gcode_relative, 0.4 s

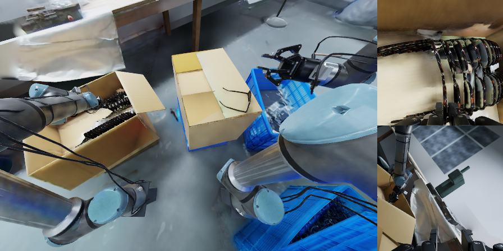R 479 -273 826, 29 96 2, 53 -18 83, 34. L 553 584 438, 36 -35 -86, 34 -81 48, 11. Camera 69 -3 1108, 45 1 -89, 1 -100 0

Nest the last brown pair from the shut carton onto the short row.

T1 G91 G1 X0.0 Y0.0 Z0.0 A0.0 B0.0 C0.0 S34.2
T2 G91 G1 X-3.9 Y3.7 Z20.4 A0.0 B0.0 C0.0 S13.2
